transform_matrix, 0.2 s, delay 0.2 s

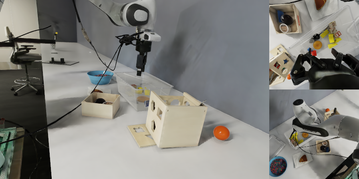R 649 163 144, -2 3 -100, 62 79 1, 87. Camera 208 -636 356, 44 85 -31, 90 -44 5
matrix: -0.786 0.618 -0.019 0.649 0.617 0.786 0.030 0.163 0.033 0.012 -0.999 0.144; gripper: 0.087

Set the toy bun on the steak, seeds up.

matrix: -0.778 0.629 0.001 0.666 0.629 0.778 0.004 0.147 0.002 0.004 -1.000 0.140; gripper: 0.088
